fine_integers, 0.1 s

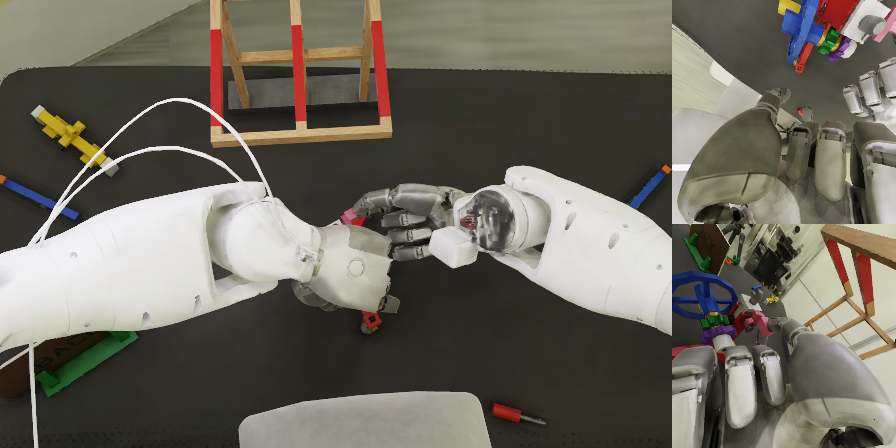R 478 15 168, -3 100 -7, 3 7 100, 9, tips -44 -83 192, -42 -97 193, -28 -73 100, -8 -77 94, 10 -85 84. L 356 11 191, 12 -10 -99, 9 -99 11, 33, tips -51 72 195, -49 113 193, -28 77 99, -7 79 94, 11 85 83. Camera 170 35 1015, 32 1 -95, 2 -100 0
47797,1541,16843,-31,-22651,-21138,859,-4393,-8284,19193,-4227,-9715,19271,-2821,-7318,9959,-825,-7713,9401,1013,-8458,8399,35579,1149,19119,30286,1513,1695,3263,-5069,7170,19479,-4876,11285,19299,-2816,7662,9903,-743,7902,9385,1114,8545,8338

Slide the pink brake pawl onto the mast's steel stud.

47683,1500,16457,-12,-22662,-21129,0,-4397,-8273,19200,-4247,-9765,19297,-2828,-7329,9947,-825,-7713,9400,1012,-8458,8399,35558,1150,19115,30278,1541,1691,3569,-5033,7246,19457,-4848,11213,19277,-2813,7658,9908,-747,7908,9378,1114,8545,8338
